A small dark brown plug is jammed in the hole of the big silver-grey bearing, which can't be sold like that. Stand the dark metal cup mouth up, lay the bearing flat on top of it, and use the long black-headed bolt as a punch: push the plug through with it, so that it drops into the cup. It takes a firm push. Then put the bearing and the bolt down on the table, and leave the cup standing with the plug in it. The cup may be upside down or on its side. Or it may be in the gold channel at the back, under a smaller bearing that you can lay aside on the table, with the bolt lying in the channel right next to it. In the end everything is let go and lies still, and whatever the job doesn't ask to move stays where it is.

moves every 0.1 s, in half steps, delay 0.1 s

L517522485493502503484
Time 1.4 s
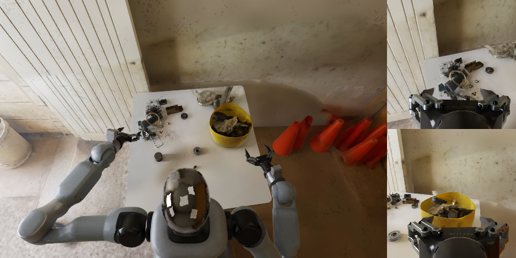C558 R572778398476528593597498525102e586785242 L407779427520557580597502474100e350728288

L532542468485504505484
L545552460481506504488
L527532477489504502500
L525532476491504503500
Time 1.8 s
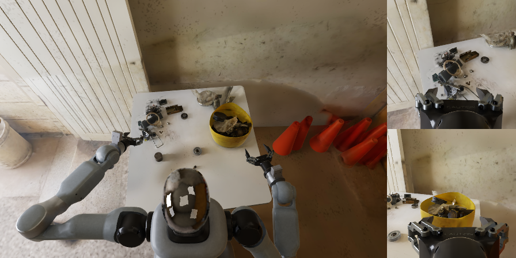C558 R572778398476528593597498525102e586785242 L413786421521564574596502471086e350723291

L532544468485504505500
L541550462482506505500
L540550464484506506500
L541552462482506505500e519428552
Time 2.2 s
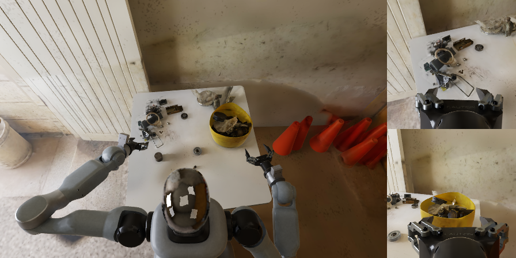C558 R572778398476528593597498525102e586785242 L421796414521574565595502468086e352713298

L527534472488504504500e517442540
L520530477490504505500
L527536472488504504500
L529536473488504504500
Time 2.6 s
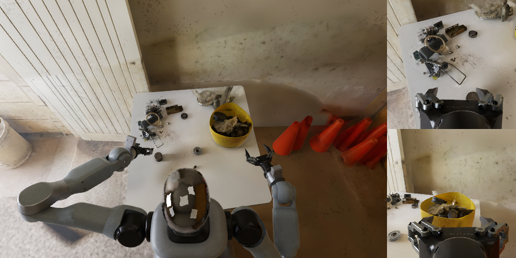C558 R572778398476528593597498525102e586785242 L426804409520580557594502465086e355705306

L527530477489504502500
L522524481492504502500
L518522483492502502500e520472532
L517520485493502503500e520472532
